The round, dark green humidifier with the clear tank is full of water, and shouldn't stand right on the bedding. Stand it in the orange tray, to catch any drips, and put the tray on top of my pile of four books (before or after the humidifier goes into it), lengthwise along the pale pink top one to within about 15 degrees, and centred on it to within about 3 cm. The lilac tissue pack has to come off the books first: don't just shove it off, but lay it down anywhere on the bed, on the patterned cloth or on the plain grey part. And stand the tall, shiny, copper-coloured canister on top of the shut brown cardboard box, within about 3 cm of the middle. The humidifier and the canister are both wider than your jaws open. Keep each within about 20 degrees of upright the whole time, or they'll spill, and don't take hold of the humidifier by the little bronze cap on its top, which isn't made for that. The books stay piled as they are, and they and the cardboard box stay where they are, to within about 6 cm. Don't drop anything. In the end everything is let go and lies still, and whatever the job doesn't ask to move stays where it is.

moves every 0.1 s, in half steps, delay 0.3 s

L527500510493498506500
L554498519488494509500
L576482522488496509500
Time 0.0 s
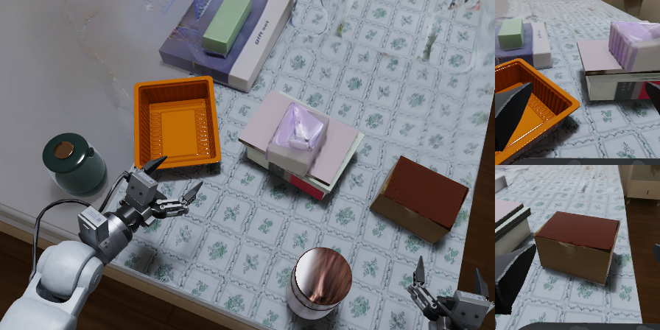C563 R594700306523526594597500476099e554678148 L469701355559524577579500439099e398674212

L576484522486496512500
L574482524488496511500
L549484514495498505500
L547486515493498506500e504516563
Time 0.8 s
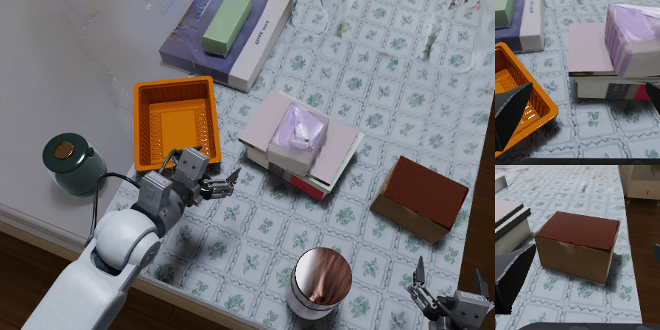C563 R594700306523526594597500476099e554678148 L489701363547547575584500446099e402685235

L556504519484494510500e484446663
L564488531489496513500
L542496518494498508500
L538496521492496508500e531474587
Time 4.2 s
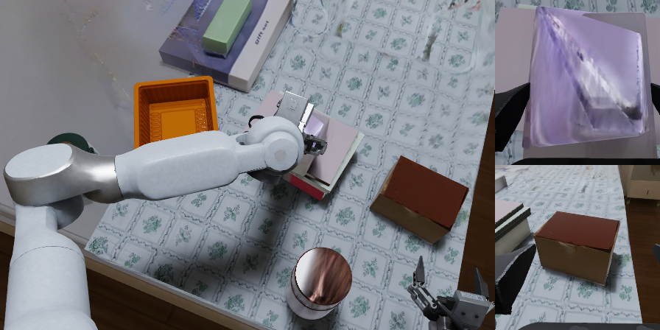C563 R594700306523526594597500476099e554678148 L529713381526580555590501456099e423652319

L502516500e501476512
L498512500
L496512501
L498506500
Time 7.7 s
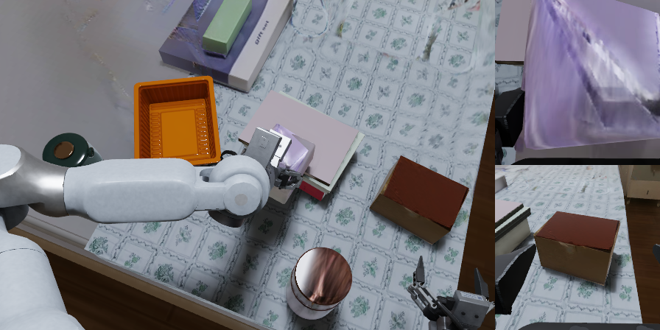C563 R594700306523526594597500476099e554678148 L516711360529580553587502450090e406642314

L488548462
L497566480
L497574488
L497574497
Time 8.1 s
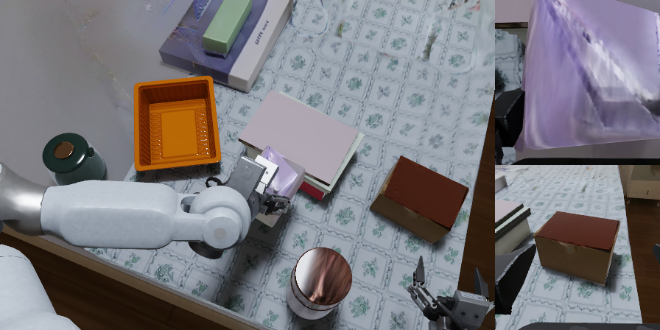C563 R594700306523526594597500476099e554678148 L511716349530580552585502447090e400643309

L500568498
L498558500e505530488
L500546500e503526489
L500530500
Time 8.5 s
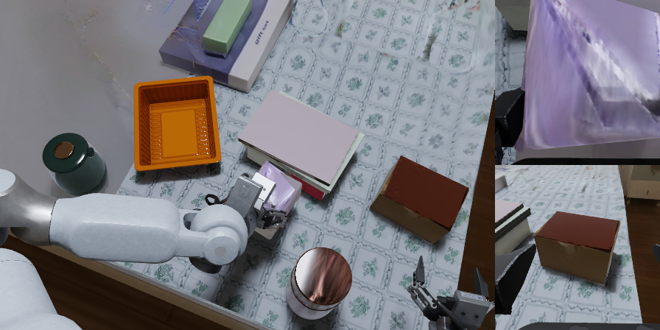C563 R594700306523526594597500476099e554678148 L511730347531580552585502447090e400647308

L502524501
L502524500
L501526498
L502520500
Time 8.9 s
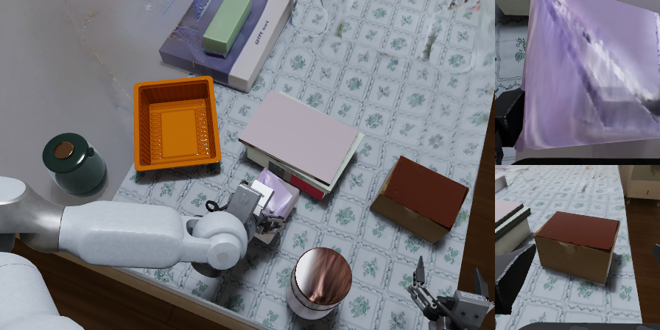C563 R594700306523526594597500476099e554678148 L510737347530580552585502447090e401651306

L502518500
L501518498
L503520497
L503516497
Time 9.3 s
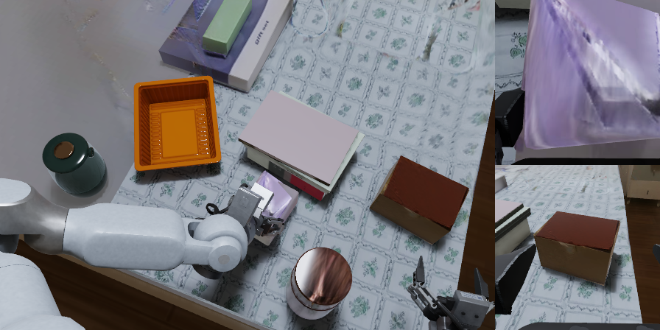C563 R594700306523526594597500476099e554678148 L510741347530580552585502447090e402652306

L502510500
L502504500
L504504499
L504504499
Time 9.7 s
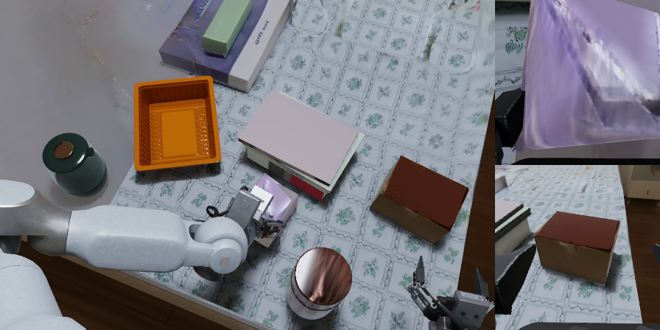C563 R594700306523526594597500476099e554678148 L510744347530580552585502447090e403653306

L504504499
L502502500
L503502497
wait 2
L502500500500502500514
L502500500500502500510
L500486500500500500507
L500474500
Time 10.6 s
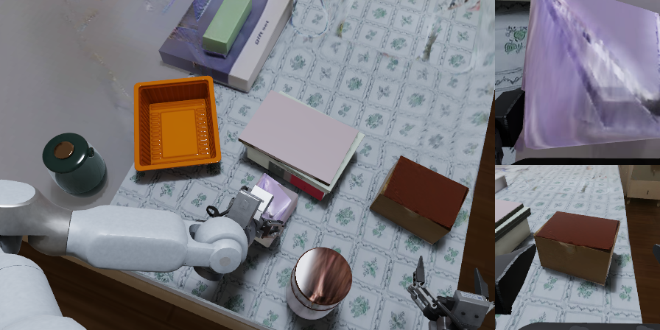C563 R594700306523526594597500476099e554678148 L510744347531580552585502447091e403653306

L500444500
L500424500
L505418503
L504426499
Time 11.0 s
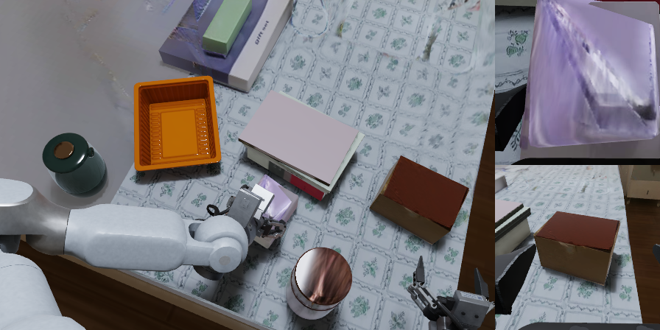C563 R594700306523526594597500476099e554678148 L510741346530580551585502447098e402652306

L502456500e488494493
L502484500e494504491
L497504497
hold
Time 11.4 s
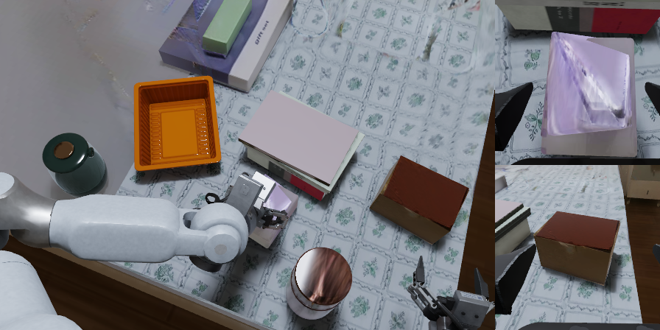C563 R594700306523526594597500476099e554678148 L511726347531580552585502447098e400648307

hold
hold
L479500507503510503460
L461500516506520507460
L441502526507524511464
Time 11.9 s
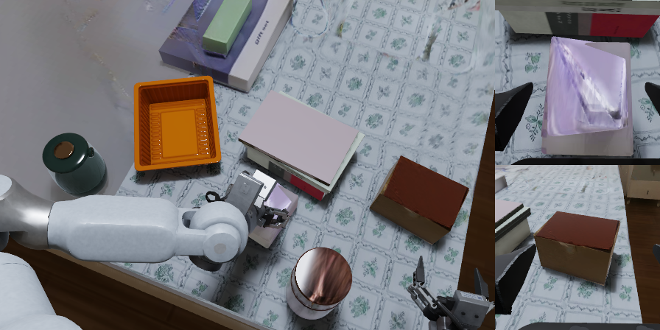C563 R594700306523526594597500476099e554678148 L511725347531580552585502447098e399647306

L439502526509528512483
L454502520506516509494
L453504518506518509500
L444502525509528510500
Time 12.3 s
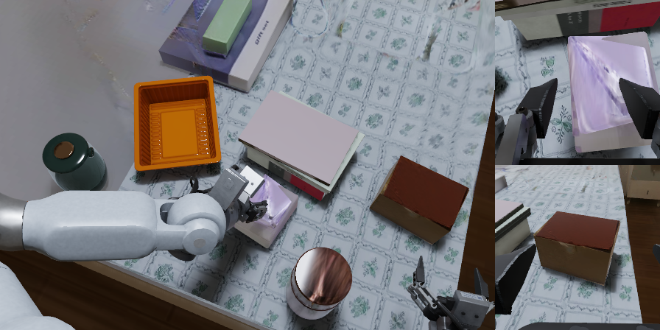C563 R594700306523526594597500476099e554678148 L503725350535579550575509434056e392641302

L448506524504516509500
L452504523506516509500
L444502525511526510500
L446504524506516509500
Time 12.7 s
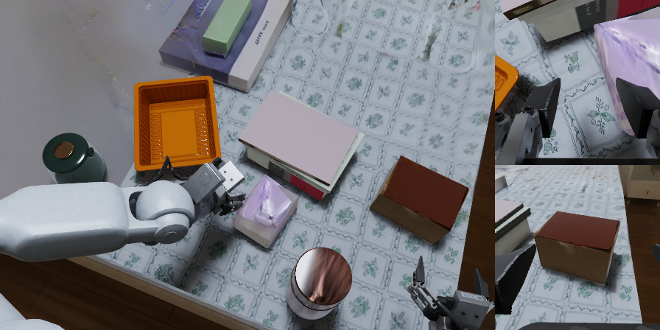C563 R594700306523526594597500476099e554678148 L493725354538579549562517424053e384633295

L452502523506516509500
L445500527511526510500
L447504526508516506500
L450504523508516506500
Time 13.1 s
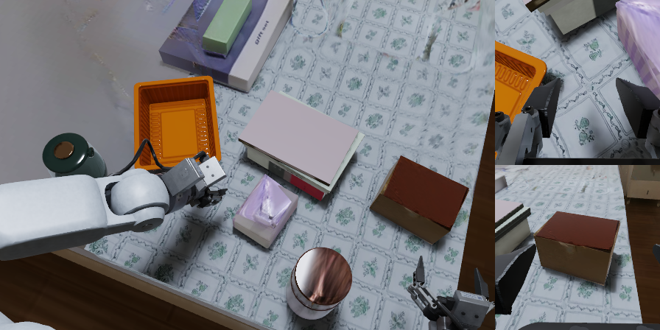C563 R594700306523526594597500476099e554678148 L485726358540578548551524417053e380628291

L444502525511526510500
L447504526506516509500
L451512527506514507500
L448516532510524508500
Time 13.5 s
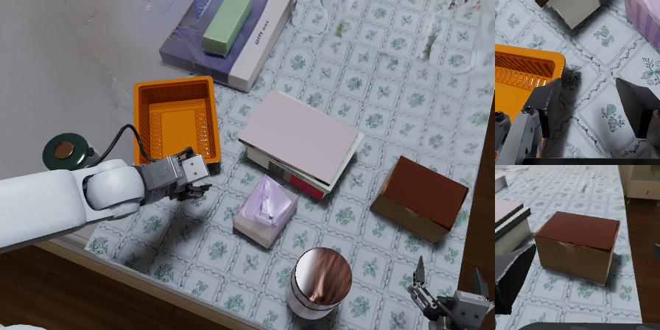C563 R594700306523526594597500476099e554678148 L475725362545577545532534411053e376623286

L442518531508516508500
L459534533505508505500
L475548531503506503500
L476554527501504504500
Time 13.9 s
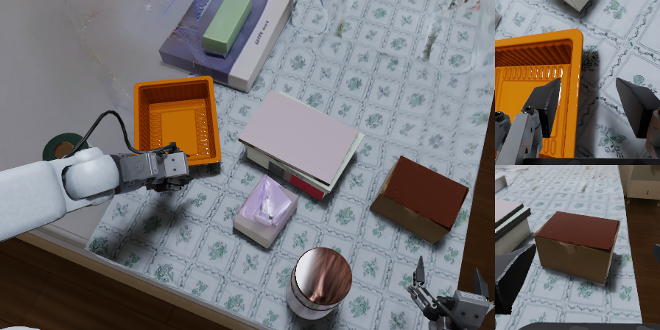C563 R594700306523526594597500476099e554678148 L466728367547577543516541410053e375622284

L479542522500504502500
L485526514
L490522511
L498524509
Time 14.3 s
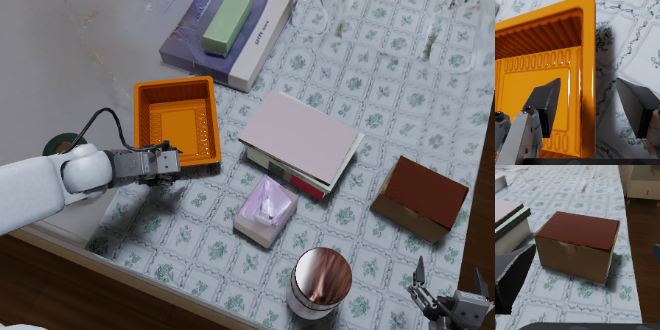C563 R594700306523526594597500476099e554678148 L461735373548576543511544411053e377624287

L498526507
L494520508
L496516507
L498516507
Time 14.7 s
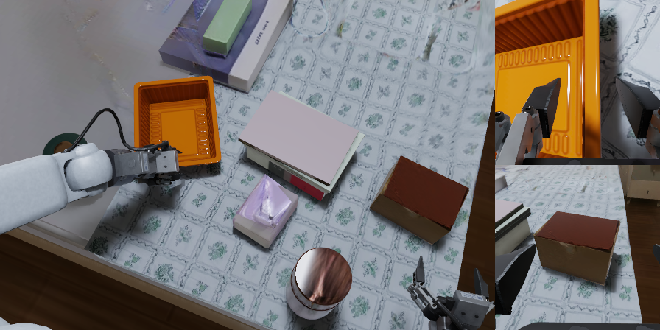C563 R594700306523526594597500476099e554678148 L460740376548577542510543410053e378626289

L498516507
L497516505
L497510505
L498506500
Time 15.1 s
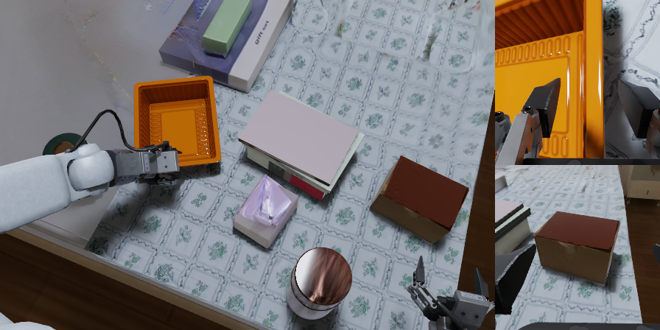C563 R594700306523526594597500476099e554678148 L460742377548577543510543410053e380628291

hold
hold
hold
hold
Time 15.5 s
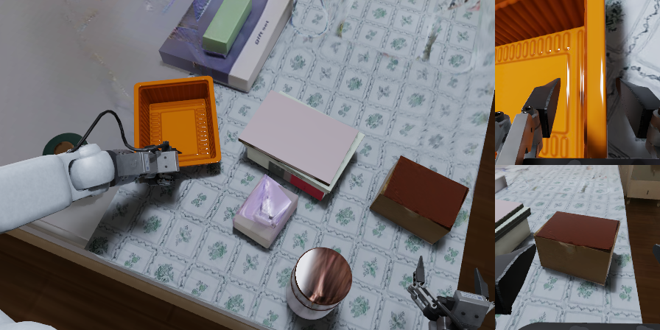C563 R594700306523526594597500476099e554678148 L459744378548577543510543410053e380629292

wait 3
L500500500500500500460
L500502500500500500460
L500502502500500500460
L500500500500500500478
L500500500500500500488
L500498500500500500488
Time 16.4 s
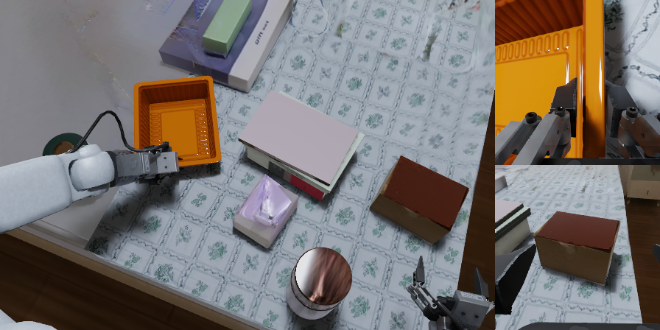C563 R594700306523526594597500476099e554678148 L459745378548577543510543410022e380629292

L500486500500500500488
L500474500
L500444502
L505422503
L507444504
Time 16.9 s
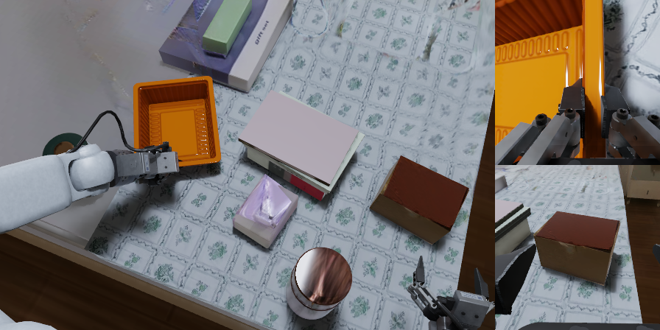C563 R594700306523526594597500476099e554678148 L459744377548577542510543410012e380628291

L508478500
L503496497
hold
hold
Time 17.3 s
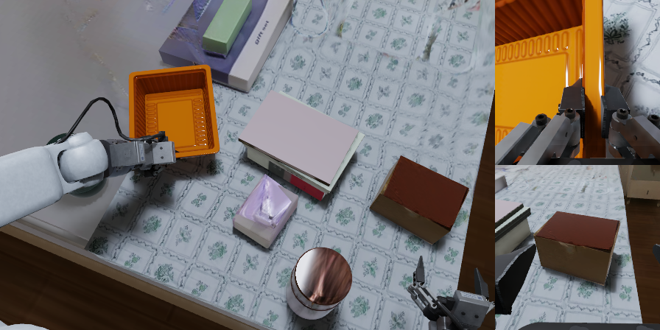C563 R594700306523526594597500476099e554678148 L459734378548577543510544411012e377624288

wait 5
L506470500500498500490
L515444500500494500490
L535412501502490500490
L548402494502490500490
L576412491501486498490
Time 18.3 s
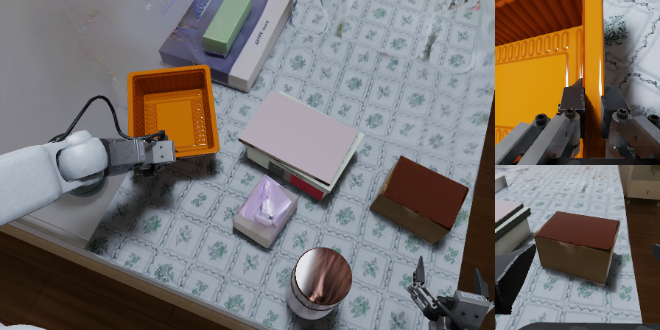C563 R594700306523526594597500476099e554678148 L459730378547577543512543410012e377623287

L594432488501480498490
L601460484501484498490
L590480487501486498490
L576494491500486500490
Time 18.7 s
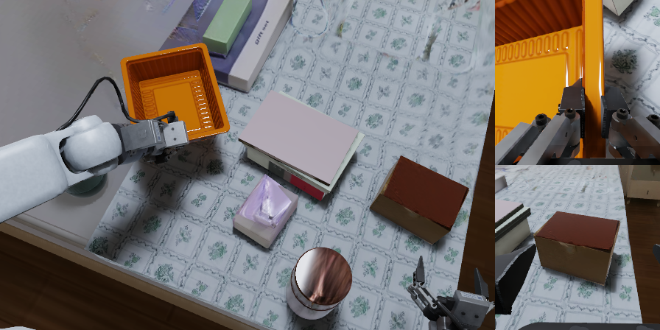C563 R594700306523526594597500476099e554678148 L466715378541577548521543412012e375621284

L549496491500492500490
L550498493500492500490
L557504498500484502490
L580500496502486500490
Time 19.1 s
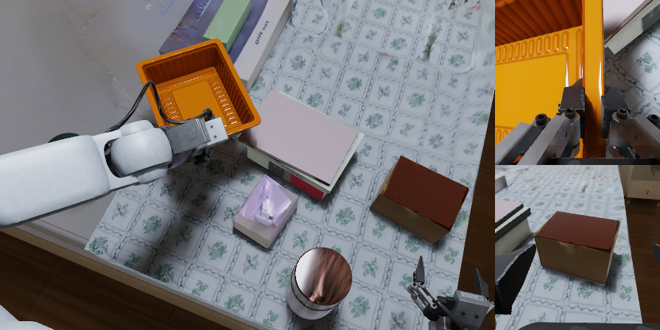C563 R594700306523526594597500476099e554678148 L484709376535577554533543416012e382626294

L546496501502494501490
L543502499500492502490e549488545
L554502503502484501490
L576500499502486500490
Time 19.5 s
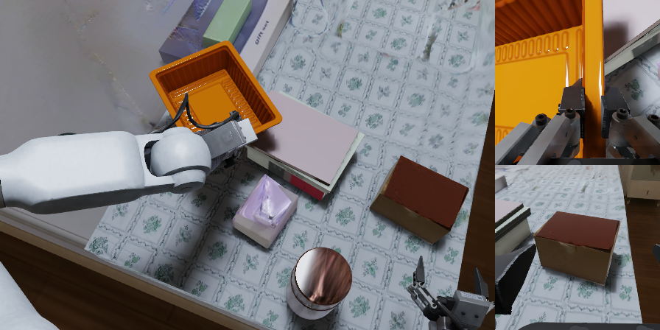C563 R594700306523526594597500476099e554678148 L497709375530577557542543420012e393623308

L542502502500490500490e556494539
L543502506502490501490e562490540
L554500509502482501490
L577500501502484500490
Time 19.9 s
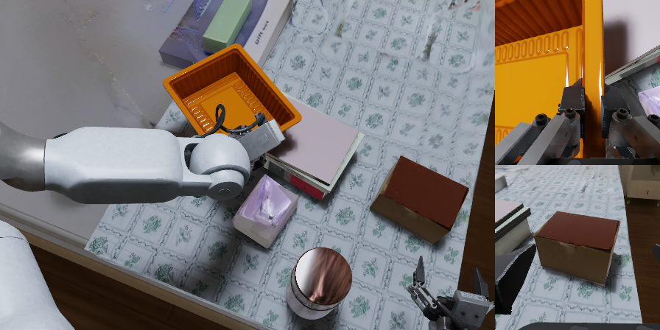C563 R594700306523526594597500476099e554678148 L508709374524577559549542424012e406624318

L543502507502490500490
L543504506500488500490e571482527
L553504507500482502490e597478533
L577494509504484501490
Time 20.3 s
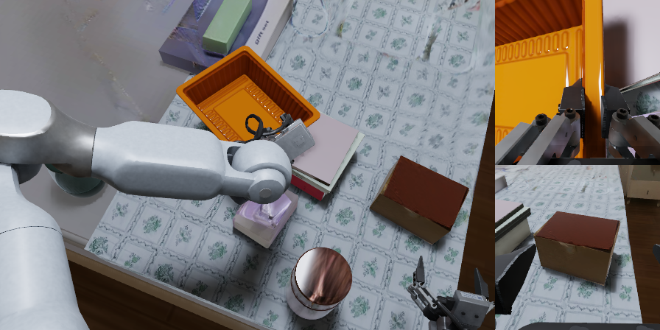C563 R594700306523526594597500476099e554678148 L520709374518577561556543429012e421624326

L538500513502488501490
L542502510502486500490e571482513
L554502509502480501490e598478512
L574496508502484501490
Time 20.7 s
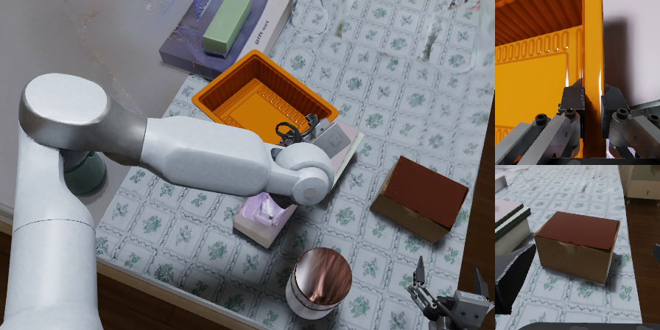C563 R594700306523526594597500476099e554678148 L530709374512577563563543435012e436623331

L539498515502488501490
L539506515502486500490e567490497
L548514508500484500490e585492493
L554508509502486501490
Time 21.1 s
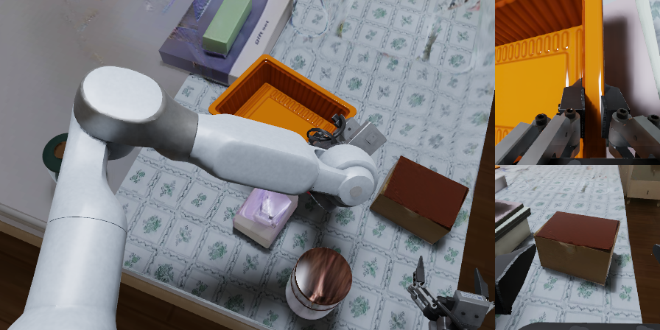C563 R594700306523526594597500476099e554678148 L542710374505577563569543442012e455621333

L533508516504486501490
L519508510502490500490
L510514506e528494495
L506518507e523494494
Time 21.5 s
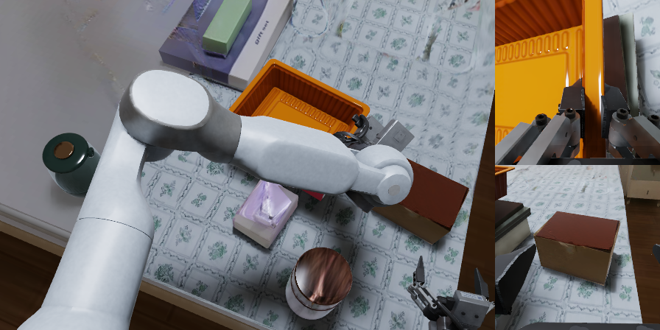C563 R594700306523526594597500476099e554678148 L552712375499577564575543449012e469620331

L505518505
L503516505502498501490
L505518503
L505516503
